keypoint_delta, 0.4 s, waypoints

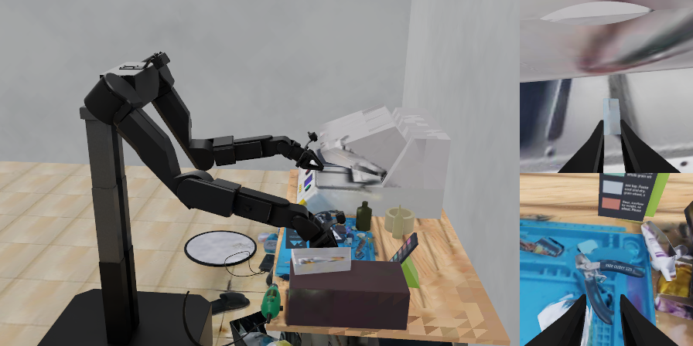R 231 799 1472, 69 72 -4, -6 0 -100, 33. L 235 714 2023, 86 49 -13, -15 0 -99, 15. Camera 846, 0 34 94, 100 0 0

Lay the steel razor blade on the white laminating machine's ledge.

R495515498501500507500501495 L499502502497500481503500517
